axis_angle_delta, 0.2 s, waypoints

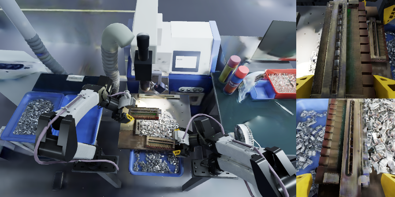R 113 -102 22, 8 76 -64, 99 -1 10, 80. L 213 115 144, 0 -78 -62, -100 0 1, 62. Camera -187 22 871, 55 2 -83, 4 -100 0

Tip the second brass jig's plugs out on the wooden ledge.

right position: -0.4 2.0 -1.2; rotation: -0.23 0.80 -0.55 7.0
left rotation: 0.17 0.98 0.00 0.1; gripper: 4.6
